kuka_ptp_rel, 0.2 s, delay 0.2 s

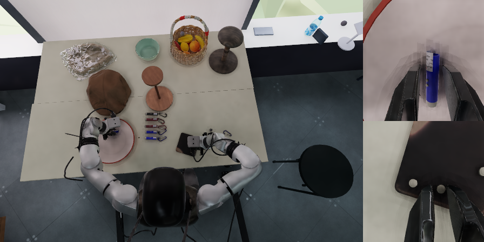R joints -86 -75 105 -14 49 12 35, 232 -117 17, -1 50 -87, 100 -1 -1, 15. L joints -70 65 -77 49 -31 0 -72, 313 288 18, 6 -25 -97, -95 -31 2, 22. Camera 62 -43 989, 30 -1 -95, -1 -100 1

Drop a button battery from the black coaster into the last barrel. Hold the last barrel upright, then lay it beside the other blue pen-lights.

R: GRIP(0.0)
L: PTP_REL {A1 0.08, A2 0.01, A3 0.00, A4 0.00, A5 -0.05, A6 -0.14, A7 0.10}
L: GRIP(0.0)
